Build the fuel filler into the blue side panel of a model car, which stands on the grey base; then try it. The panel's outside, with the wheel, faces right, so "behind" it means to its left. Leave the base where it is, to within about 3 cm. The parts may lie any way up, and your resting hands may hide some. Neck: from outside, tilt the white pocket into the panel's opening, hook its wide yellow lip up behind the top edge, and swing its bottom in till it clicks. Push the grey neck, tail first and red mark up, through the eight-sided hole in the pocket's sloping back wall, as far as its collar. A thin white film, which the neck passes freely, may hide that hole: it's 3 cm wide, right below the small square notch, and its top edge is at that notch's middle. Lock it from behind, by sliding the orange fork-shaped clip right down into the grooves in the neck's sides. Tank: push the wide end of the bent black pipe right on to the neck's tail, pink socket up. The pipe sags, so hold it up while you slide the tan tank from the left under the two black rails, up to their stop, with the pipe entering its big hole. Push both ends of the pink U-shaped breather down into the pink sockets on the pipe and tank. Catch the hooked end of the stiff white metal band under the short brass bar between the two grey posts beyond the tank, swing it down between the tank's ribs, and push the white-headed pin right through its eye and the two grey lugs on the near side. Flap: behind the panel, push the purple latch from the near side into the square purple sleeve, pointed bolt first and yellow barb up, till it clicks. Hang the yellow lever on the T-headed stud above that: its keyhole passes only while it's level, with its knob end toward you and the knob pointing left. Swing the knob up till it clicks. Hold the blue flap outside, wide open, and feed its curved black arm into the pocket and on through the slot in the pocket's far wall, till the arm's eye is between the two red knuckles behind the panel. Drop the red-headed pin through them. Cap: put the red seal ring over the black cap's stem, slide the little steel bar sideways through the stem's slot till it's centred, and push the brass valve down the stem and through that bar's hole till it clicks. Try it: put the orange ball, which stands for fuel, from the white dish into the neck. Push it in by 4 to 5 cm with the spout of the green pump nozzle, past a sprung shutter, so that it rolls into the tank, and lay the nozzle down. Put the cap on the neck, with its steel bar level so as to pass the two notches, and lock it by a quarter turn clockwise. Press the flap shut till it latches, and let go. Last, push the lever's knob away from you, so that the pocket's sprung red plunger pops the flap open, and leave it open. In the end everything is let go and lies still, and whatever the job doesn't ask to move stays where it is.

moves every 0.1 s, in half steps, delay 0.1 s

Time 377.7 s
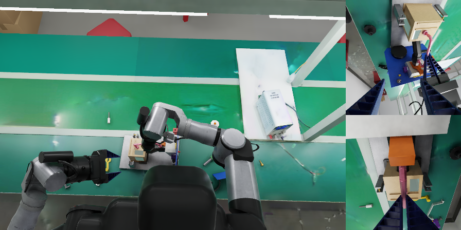C566 R472766332483598501493500400008e549695307 L450745304558577526490475596059e385713229

R507512499
R506512500
R506510500
R504508499e503492503
R503508500e503492503
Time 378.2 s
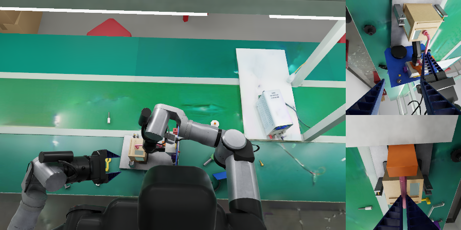C566 R473769332482598501493499400008e550696307 L450745304558577526490475596059e385713229

R504506502
R506506500
R504504499
R504504499
R506504500
R506504500
R504504499
R504504499
R504504499
R504504502500500497514 L479520500495504510474
R504504502500500497513 L455542501493508520474
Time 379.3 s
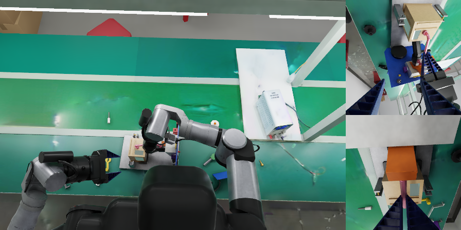C566 R473769332483598501494500400010e551695307 L449747304556579525492475597049e384712230

R503502500500500500510 L453544502495506518485
R499482499 L455544501494506517500
R500468500 L450548499492508521500
R499464501 L455542501493508520500
R501464501 L456542500494508517500
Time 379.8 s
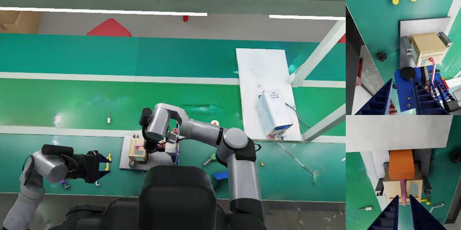C566 R474766332483599501494500400020e551693308 L436759304541589517504480598034e382708234

R503460500 L450548499493506520500
R500462500 L453544499493506520500
R497480500 L456544500492508518500
R497492500 L449548501493508520500
L453544499495506518500
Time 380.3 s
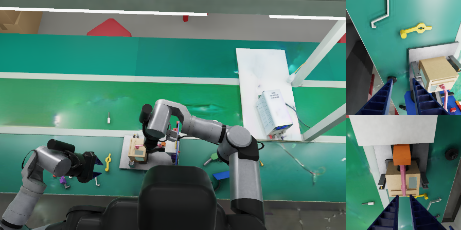C566 R475760332483599501494500400020e552690308 L423771304525596509514487598034e380706238

L456542500493506520500
L455544501493508520500
L457540501494508517500
L475524499495504510500
L479518500497502508500
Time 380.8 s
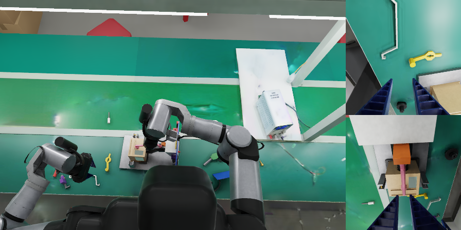C566 R475759331483599501494500400020e552690308 L413781304511599504521494598034e380706242

L476522500498504510500
L479520500497504508500
L483516502497502506500
L483512502498502507500
L487512501498502507500
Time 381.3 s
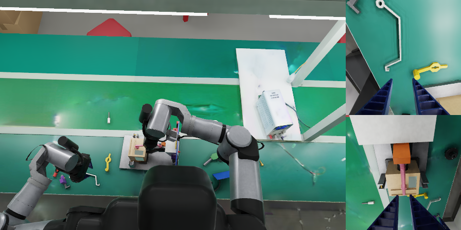C566 R475759331483599501494500400020e552690308 L408786304504600501524498597034e380706244

L492508500
L492506500
L492508500500500503500
L491508502
L494508503497500503500
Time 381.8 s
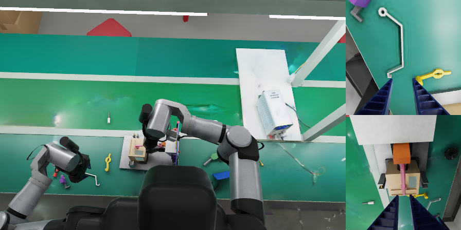C566 R475759331483599501494500400020e552690308 L405788304501600500525499597034e380707245

L494504503
hold
hold
hold
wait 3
L500524500500500500485
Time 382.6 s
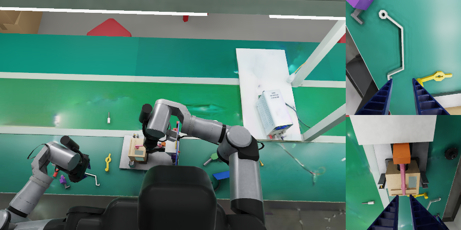C566 R475759331483599501494500400020e552690308 L405788304500600499525500597034e380707245

L501548499501500499485
L504534499501500499492
L501528499
L500534500
L503534497
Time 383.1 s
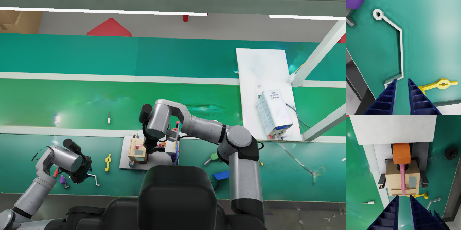C566 R475759331483599501494500400020e552690308 L405798304500600500525500597020e382711245

L501528501
L501522501
L500518500
L501512501
L501510501
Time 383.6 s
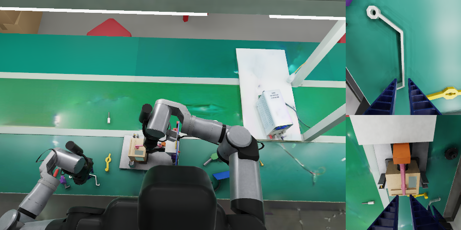C566 R475759331483599501494500400020e552690308 L405803304500600500525500597020e384714245

L501510501
L501510501
L501510501
L501510501
L501508501
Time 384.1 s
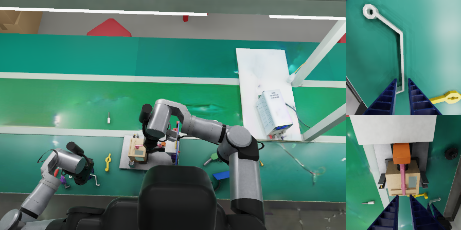C566 R475759331483599501494500400020e552690308 L405805304500600500525500597020e384715245

L501504501500500500480
L501502501500500500480
L501500501500500500492
hold
hold
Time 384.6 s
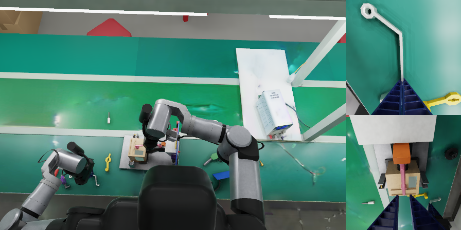C566 R475759331483599501494500400020e555690308 L405806304500600500525500597003e384715246

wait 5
R514490503498512513520 L503472500
R528480507498524524520 L507444502500498497498
R529482506498520521510 L522440515500492492498
R516486499498514515500 L540448520496486487498
R511490500498512513500 L543456523498488489498
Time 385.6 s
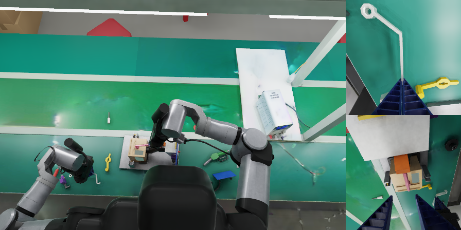C566 R480755333469595503479496402039e566692306 L410795305506600498519501598003e383712247

R515490502498512513500 L544458525499488487498
R517490504498512513500 L550456525496484484498
R514490503498512513500 L551454529498484486498
R514488503500514511500 L550456528499484484498
R515488502500514511500 L551456526498484483498
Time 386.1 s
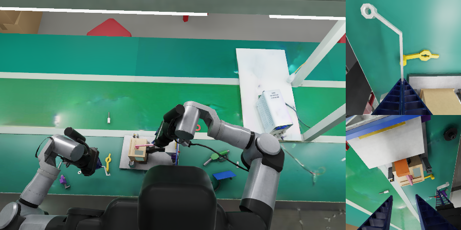C566 R484752334459591506468492406039e577694303 L423784312520598497505502600003e385713254

R515488502498512513500 L550456528496484484498
R517490504500514511500 L550456528498484486498
R517488504500514511500 L551456526498484486498e497486527
R515488502501512513500 L553454525496486484498e496482525
R517488504501514513500 L548456526498486486498
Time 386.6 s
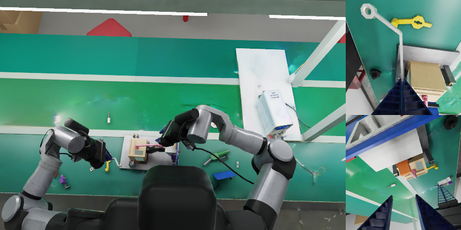C566 R489748335450586512456487411039e587696297 L438771319536593498489507599003e386713260

R518488502500514511500 L548458526496484484498
R517488504500514511500 L550456525498484483498
R517488504501514510500e528516474 L551454526499484484498e502492520
R517488504501514510500e527516473 L554454526496484484498e502490523
R517488504501514513500 L550456525498484486498
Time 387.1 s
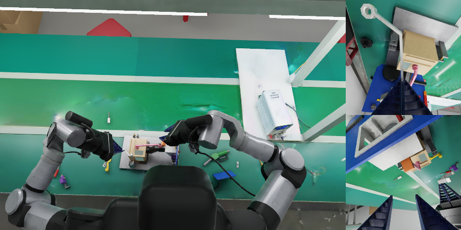C566 R493745336444581518447483417039e594698292 L451761324548588501477512596003e388713266

R518488505501514513500 L551458526496484484498
R520488504501516510500 L554456526498484483498
R520486504501514510500 L553458528498484483498
R518486502502514511500 L553460525498484483498
R521486505502516511500 L555460528498482483498
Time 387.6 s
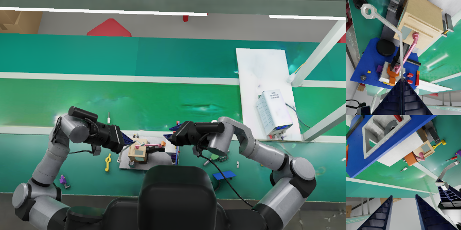C566 R498741338439575528438478425039e601699285 L464750331560580506464520591003e392715271

R518486502501514510500 L554464526496484484498
R522484504501514510500 L556466525498484483498
R524482505504514510500 L557468527498482483498
R524486505504514510500 L554470524496484484498
R522484504504514510500 L556470525498484483498
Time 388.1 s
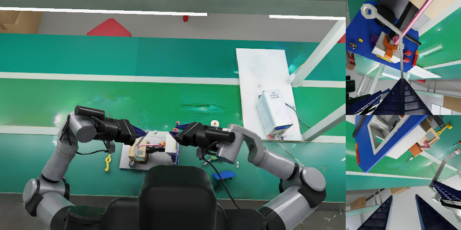C566 R504737339437568538431473433039e607699277 L479742338570570514453530583003e397719275

R527482505504514510500 L558470528497484481498
R525482504504514510500 L554472524496484484498
R527482505505514509500e516510464 L554470526496482484498
R528480504505514509500e514512462 L560468524497484481498
R528480507504514510500 L556470522498486483498
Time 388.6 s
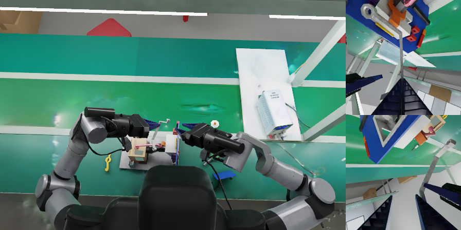C566 R511732341437561549425469442039e612699268 L494734345577559524446541573003e405723278

R529480508505514509500 L554470524498484483498
R534478507507514507500 L558468525497482481498
R531478504505512509500 L556470522496484484498
R534476507505510509500 L556470522498484483498
R535476509507510507500e507512458 L557468524498484483498
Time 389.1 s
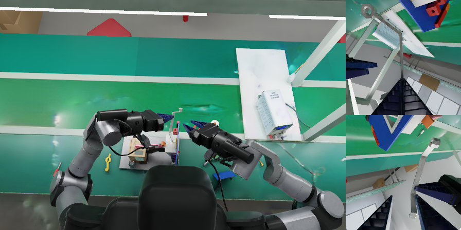C566 R519725343439553559421466449039e616699259 L508727352580548535441552562003e414728281

R534478507507510507500e503518462 L551472521496486484498
R520488504503506506500 L531482513499492490498e535514503
R518488505503502503500 L524488511499494493498e533514500
R521486505504502502500 L523488514498490491498
R522490507504504502500e502502482 L524486511498492491498
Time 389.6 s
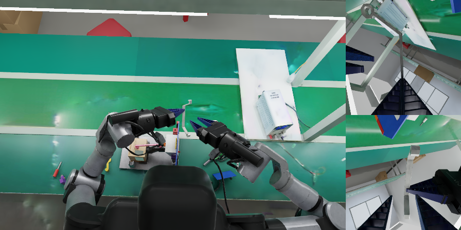C566 R526720345440547564420465451039e617699252 L518722356581541543441560554003e424731283

R517492504e501508483 L521488508499494493498
R514492503 L517490509500494494498
R513494505501502501500 L514492506
R511496503 L510494505499498496498
R510498502501502501500 L508494506
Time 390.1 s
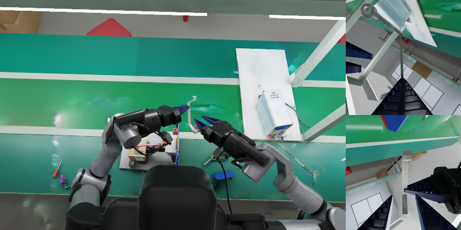C566 R528719345440546565420464451039e618698249 L521720358581538545442562552003e428732283

R510498505 L507496505499496499498e495494507
R508498503 L507496505500496497498e494494505
R508498503501502501500 L508494503
R507498502 L506498503499498499498
R504500502
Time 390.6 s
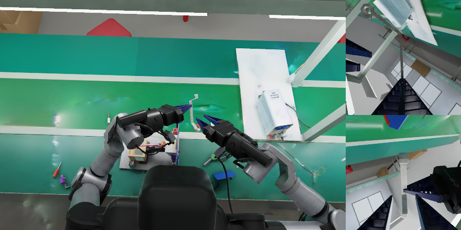C566 R530718345440544567420464452039e618698248 L523719359580537547442564550003e429732284

hold
hold
hold
R488510514500500500489
R478518526500502500489
R475518526501500501494
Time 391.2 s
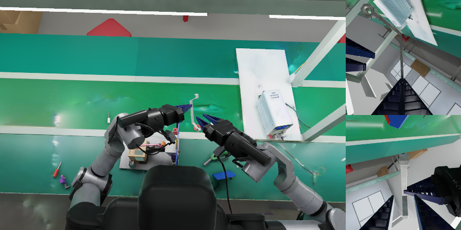C566 R528719348441544567420464453029e617701250 L523719359580537547442564550003e429732284

R478514520
R484512518
R488510514
R493510510
R491508508e487518509
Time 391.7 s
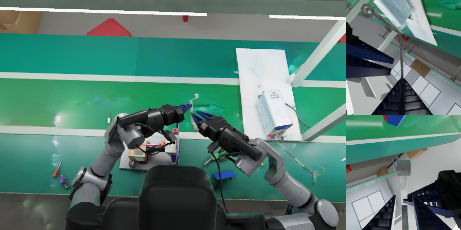C566 R524722352440543567420464452029e613707256 L523719359580537547442564550003e429732284

R491506508
R493506510
R493508510
R493508507
R496504504500502500471
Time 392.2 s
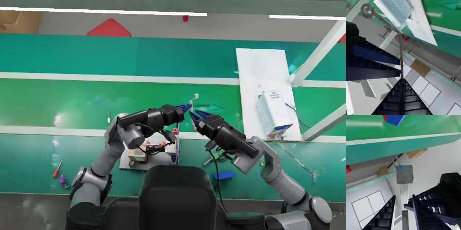C566 R522723354440543567420464452029e611710258 L523719359580537547442564550003e429732284

R499502501500502500471
R497500500500500500486
R500502500499500499490
R500500500499500499490
R500500500500500500490
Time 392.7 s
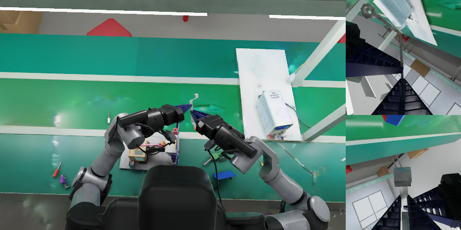C566 R522723354440544567420464453011e610711258 L523719359580537547442564550003e429732284

hold
hold
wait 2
L500498500500500500517
L500500500500500500517
L500500500500500500512
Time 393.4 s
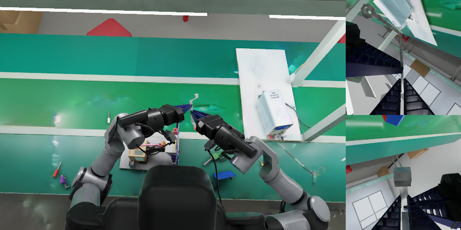C566 R522723354440544567420464453011e610711258 L523719359580537547441564550017e429732284

hold
hold
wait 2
L477488486
L454478474
L447478472504500502522
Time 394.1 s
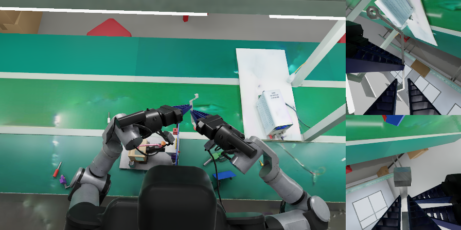C566 R522723354440544567420464453011e610711258 L519716356580537547442564550019e426732283

L452480471507502502522
L463488474517506506512
L474494480528510513500
R489500494487498509490 L481496482531514513500
R478498491477498519490 L481498482531514513500
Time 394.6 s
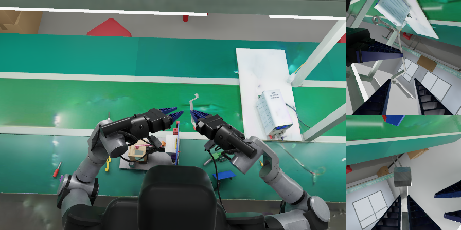C566 R521724354438545565421459454011e610710259 L510713350582534547442549566040e416731277

R476494492474498522490 L479500484531512513500e477502475
R474494489472498523490 L481498482531512513500e480502475
R476494492475498520490 L481496482529512511500
R476494492477498519490e485516514 L479498484531512513500
R479496492478498520490e483522511 L479498484531512513500
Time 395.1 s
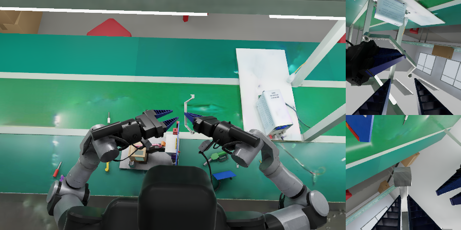C566 R514723350429546552432435465012e609710263 L505712345583530546447520583040e408730272

R480490493479498522490 L481498482531514513500
R482492495479498519490 L481498482531514513500
R480492493481498520490 L479498484531512513500
R479492492479496522490 L479498484531512513500
R480494493478496520490 L481498482531512513500
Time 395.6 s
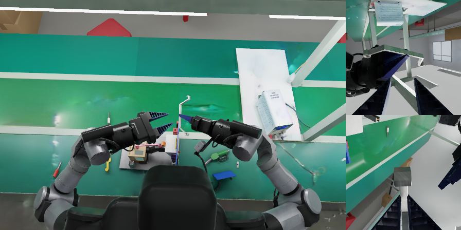C566 R508722348418541541448417478012e606714265 L501712340586527543459488590040e400727267

R482494495479498519490 L481498482531512513500e487496480
R479494492481498520490e479526503 L481498482531512513500e488498481
R478496491479496522490e477528502 L479498484529512514500
R480494493479496522490 L479498484529512514500
R482494495479496522490 L481498482531512513500
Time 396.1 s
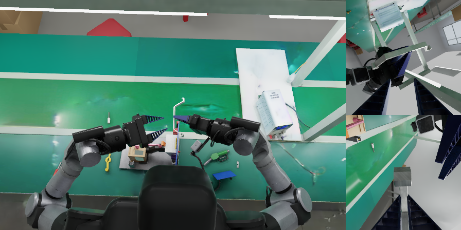C566 R503721346410531531465406494012e601719266 L496710335588526540473457586040e396725262

R479492492481496523490 L481500482531512513500
R480494493482498522490 L481500482531514513500
R482496492479498522490 L479500484531514513500
R481494491479496522490 L478500485529512514500
R481496491481496523490 L479500484529512514500
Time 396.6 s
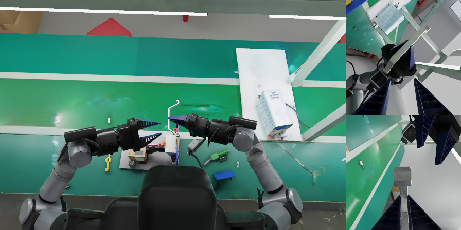C566 R497719343404517524485402511012e596724266 L491710330590525536490431572040e393723258

R481498491481496523490 L481498482531512513500
R481498491479496522490 L481498482531512513500
R487498495490498512490 L488500490517506506500
R489498494491498511490 L490500493514506506500
R486496494487496515490 L489500488519508509500
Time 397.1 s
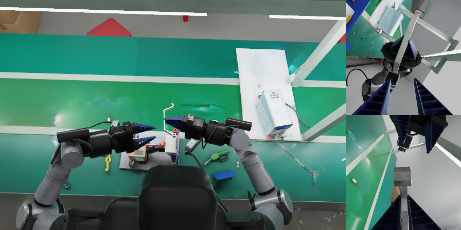C566 R493718341402504520501403524012e590729265 L488709326591525533504416554040e392723255

R486498494487496515490 L486500491518508508500
R494500497494498508490 L492500494510504505500
R496500496495498507490 L493500498507502505500
R493498495494498508490 L493500495510504505500
R492498497493500510490 L493500493513506505500
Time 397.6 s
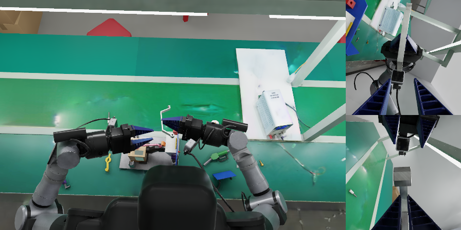C566 R491718340402496518509405531012e587732264 L486709324591526531511411544040e391722255

R492498497493500510490 L492502494513504505500
R493498495493498510490 L492500494510504505500
R494498497494498505490 L495500494507504505500
hold
hold
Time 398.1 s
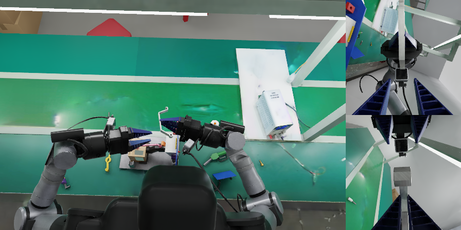C566 R489718340402492517514408536012e585733264 L484709323591527530515408536040e391722254

hold
hold
L518508508501500499489
L535514514501500499489
L538512512499500499493
L531508510
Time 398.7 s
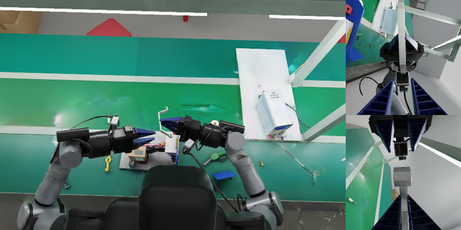C566 R489717340402492517514408536012e585733264 L489711325591527531515408536029e393724257

L524506508
L520506507
L514504506
L513504505
L510504505
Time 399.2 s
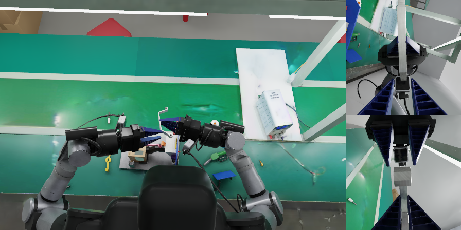C566 R489717340402492517514408536012e585733264 L494713326591527531515408536029e395725260

L510502505
L510502505
L510502505
L510502505
L506502503501500499471
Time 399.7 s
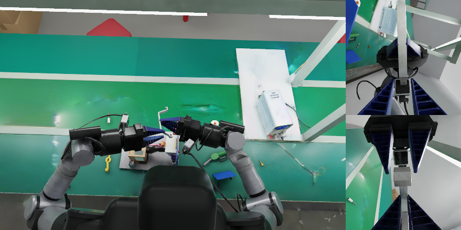C566 R489717340402492517514408536012e585733264 L496713327591527530515408536029e396725261

L501500501501500499471
L500500500499498499485
L500502500497498500490
L500502500500500500490
L500502500500500500490
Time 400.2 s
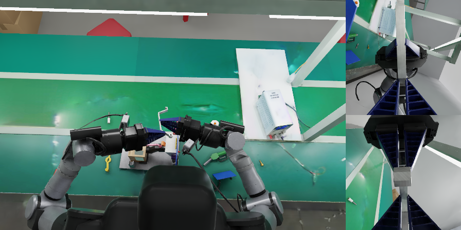C566 R489717340402492517514408536011e585733264 L497713327591526531515407535011e396726261

hold
hold
hold
hold
R500500500500500500518
R500498500500500500518
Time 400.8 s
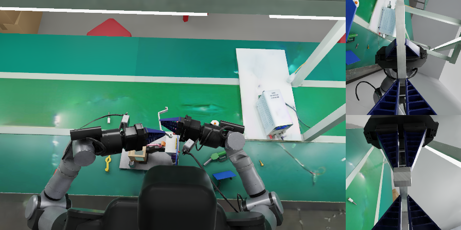C566 R489717340402492517514408536015e585733264 L497713327591526531515408535011e396726261

R500500500500500500513
hold
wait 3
R529504496
R557506491
R570516493501500499540
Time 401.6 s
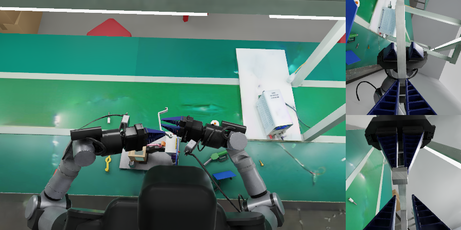C566 R494718338402491517514408536028e586733262 L497714327591526531515408536011e397725263

R567524493503498494540
R555544501506496489528 L511502512501508507490
R542558507512494484508 L523504522501518513490
R536562510512492484500 L529504528501520516490
R536562510512492484500 L524510527501518516490
